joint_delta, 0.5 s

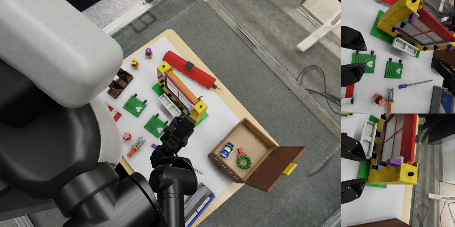R joints 12 -44 42 -124 -53 25 -39, 296 -101 143, 60 25 -76, 25 -96 -11, 32. L joints 45 62 -7 -133 13 25 -22, 199 169 173, 24 -59 -77, -93 -37 0, 22. Camera 117 -236 1142, 15 19 -97, 78 -62 0

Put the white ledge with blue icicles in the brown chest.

R543670607635735355421499 L500500500500500500500499
